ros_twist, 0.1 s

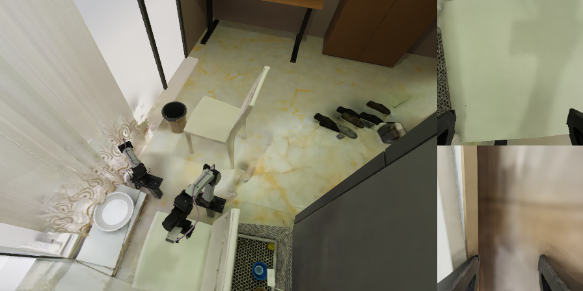R -14 -442 17, 62 -17 -77, -78 -6 -62, 47. L 279 195 641, 46 0 -89, -1 -100 -1, 90. Camera 376 445 1812, -49 -17 -85, -32 95 0

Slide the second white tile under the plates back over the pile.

right_twist: {linear: {x: 0.011, y: 0.001, z: 0.007}, angular: {x: 0.00, y: 0.00, z: 0.00}}
right_gripper: {position: 0.058}
left_twist: {linear: {x: 0.000, y: 0.000, z: 0.000}, angular: {x: 0.00, y: 0.00, z: 0.00}}
left_gripper: {position: 0.090}
